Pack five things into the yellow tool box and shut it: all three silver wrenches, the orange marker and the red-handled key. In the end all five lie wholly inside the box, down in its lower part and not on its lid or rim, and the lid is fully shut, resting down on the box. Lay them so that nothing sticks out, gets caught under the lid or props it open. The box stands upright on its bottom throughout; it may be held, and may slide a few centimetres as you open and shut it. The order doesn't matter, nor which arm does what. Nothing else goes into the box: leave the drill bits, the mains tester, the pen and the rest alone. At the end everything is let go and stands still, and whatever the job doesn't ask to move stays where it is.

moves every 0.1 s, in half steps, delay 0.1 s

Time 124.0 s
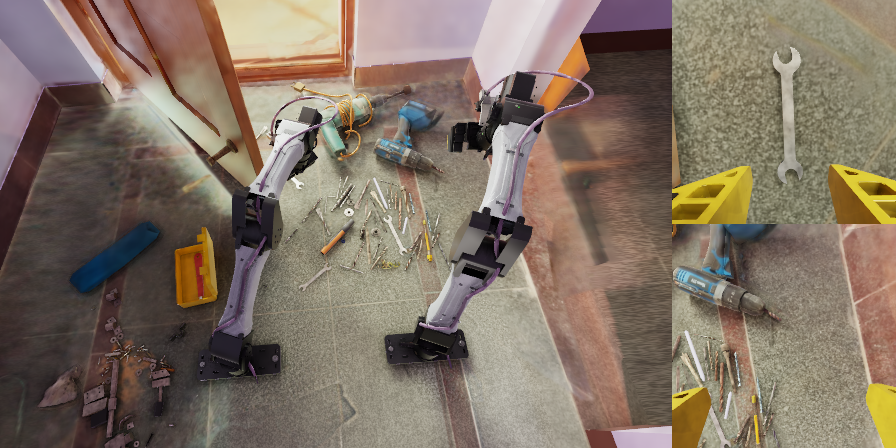C563 R584680396503587549600501492094 L465727416475592531576498566044

L491504508
L496498504
L500494503
L501492501
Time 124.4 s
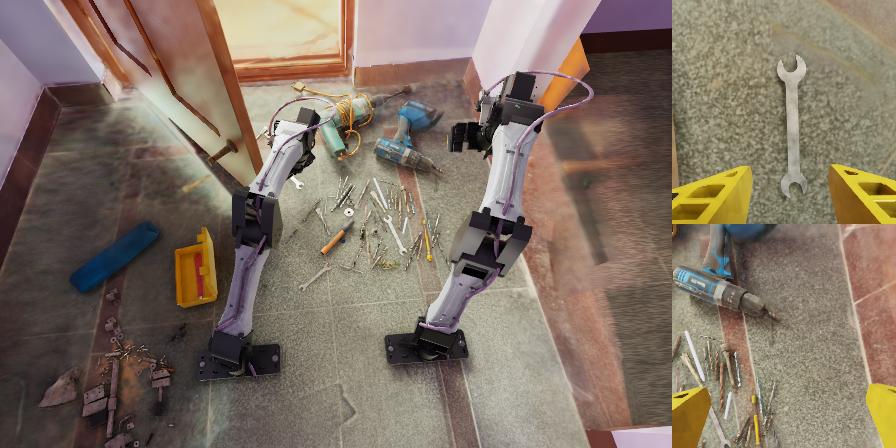C563 R584680396503587549600501492094 L463728417474591531575499566044

L501492501
L503492500
L503496500
hold
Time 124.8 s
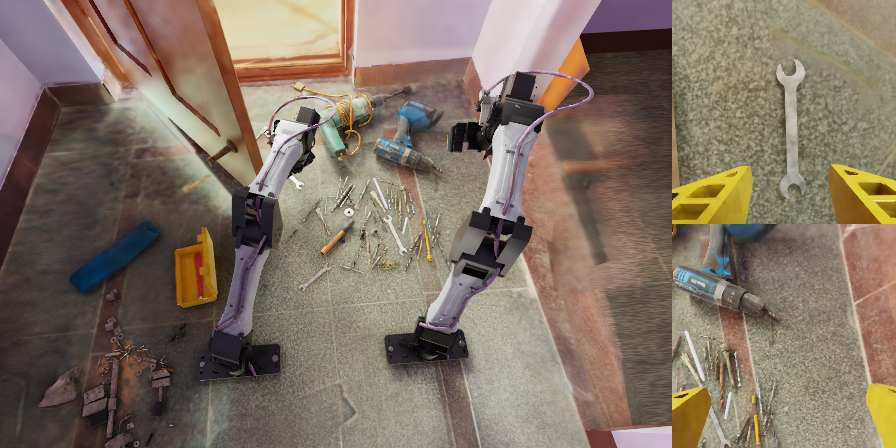C563 R584680396503587549600501492094 L463728417473591532575499566044

hold
L501502496
L501504496
L501504496
L501522496
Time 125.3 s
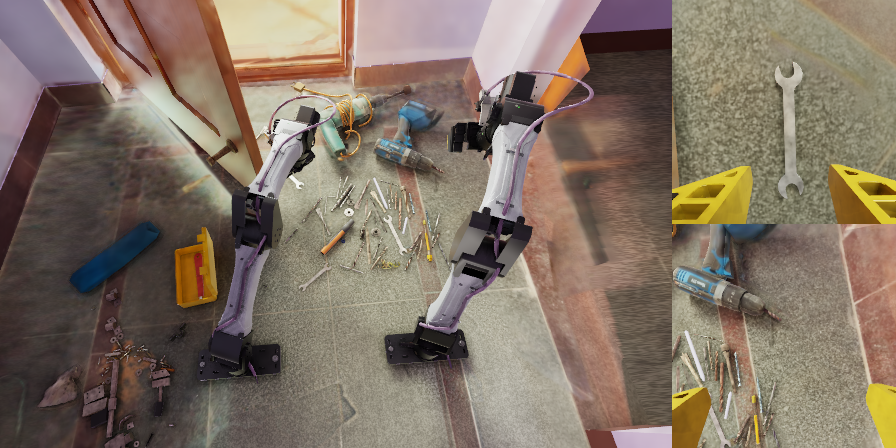C563 R584680396503587549600501492094 L463727418474591532575498566044

L503542497496500502500
L504560501
L506558505497500500500
L505554507
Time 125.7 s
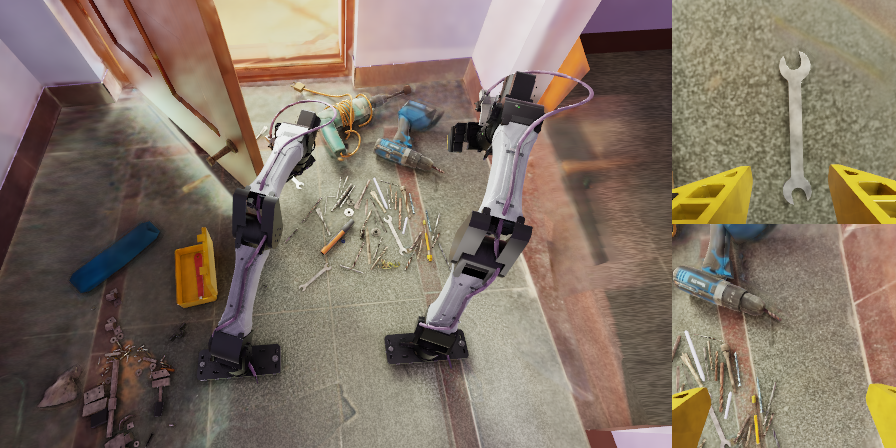C563 R584680396503587549600501492094 L463731417473591530575500566044

L503556505
L503550503
L503546503
L504536504
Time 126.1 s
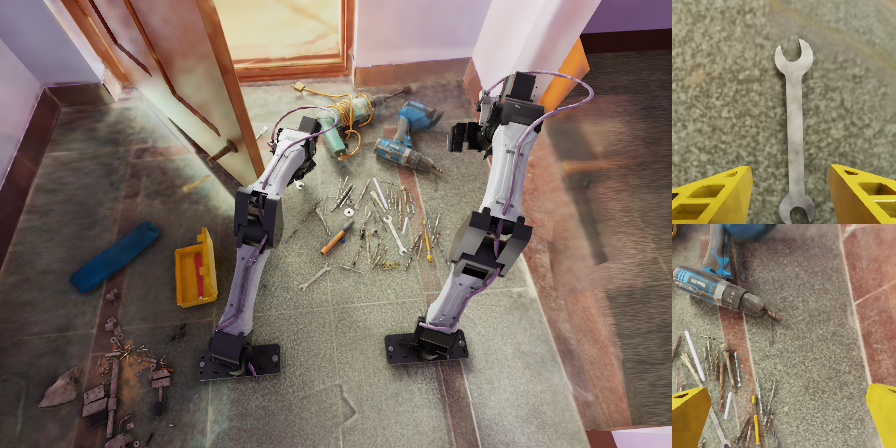C563 R584680396503587549600501492094 L463738417473592529575501566044

L503532503
L504530504
L503534500
L503534500
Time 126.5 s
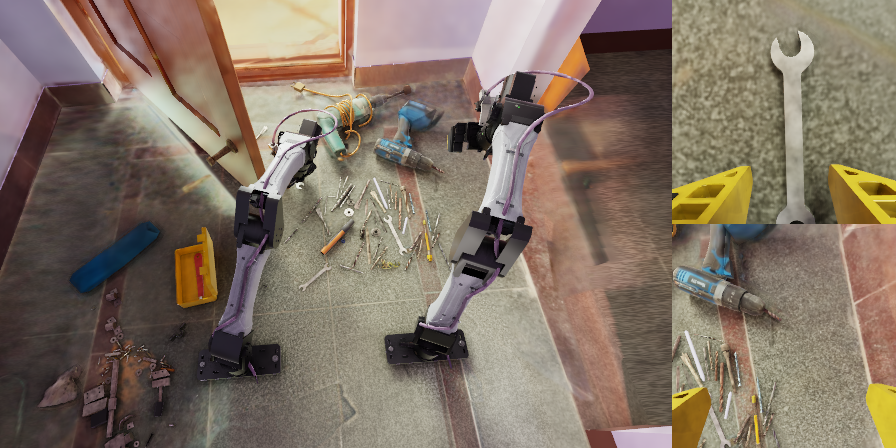C563 R584680396503587549600501492094 L463740417473592530575501566044

L503536500
L503528500
L503526500
L503524497
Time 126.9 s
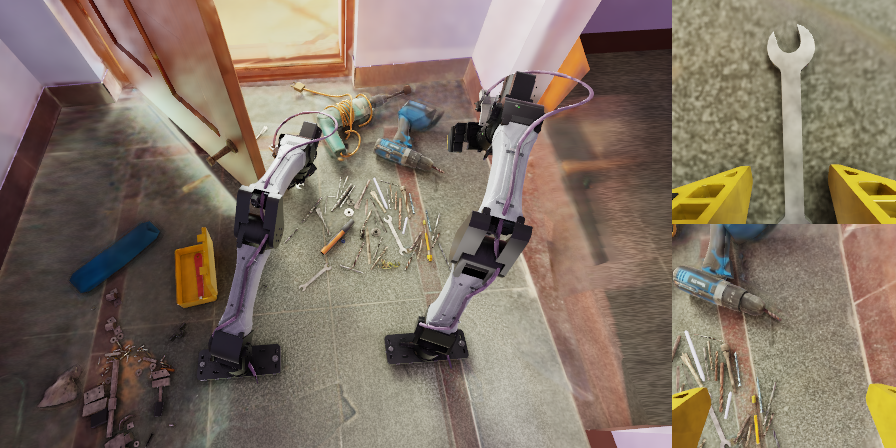C563 R584680396503587549600501492094 L463742418473591530575500566044

L501524496
L501524493
L501524493
L501522493
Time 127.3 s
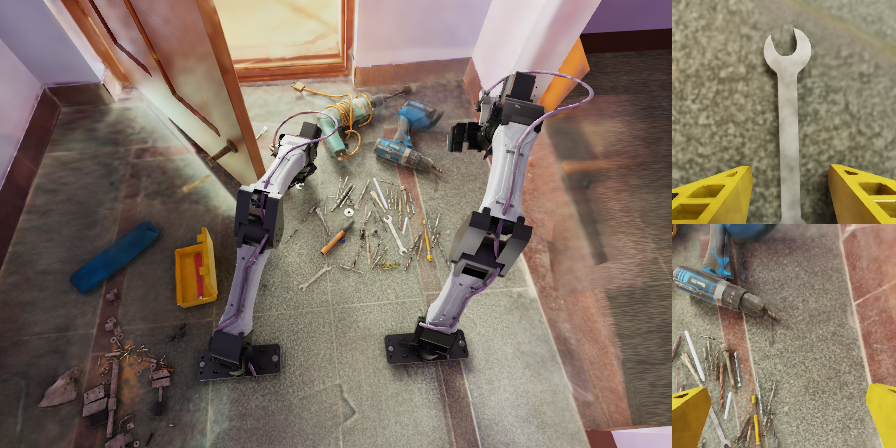C563 R584680396503587549600501492094 L463742419473591531575500566044

L501522490
L502522489494500498500
L502522489494500498500
L502522489494500498500
